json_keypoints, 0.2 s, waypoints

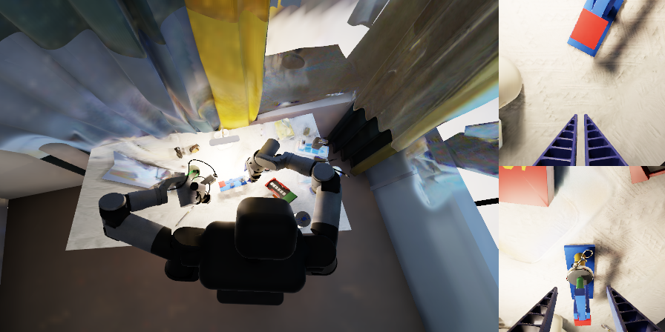R 367 30 97, -8 24 -97, -95 -32 0, 56. L 256 242 96, 16 -17 -97, -67 -74 1, 10. Camera 42 21 1297, 30 0 -95, 3 -100 1
{"right": {"points": [376.8, 1.0, 212.6, 402.8, 42.5, 96.6, 331.0, 17.9, 96.6]}, "left": {"points": [236.2, 261.6, 212.8, 245.7, 230.5, 96.3, 265.8, 252.5, 95.9]}}

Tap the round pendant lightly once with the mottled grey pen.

{"right": {"points": [376.9, -16.2, 222.9, 402.7, 25.5, 106.9, 330.6, 0.5, 107.0]}, "left": {"points": [228.8, 271.6, 212.6, 233.4, 244.3, 94.9, 254.0, 267.2, 94.4]}}
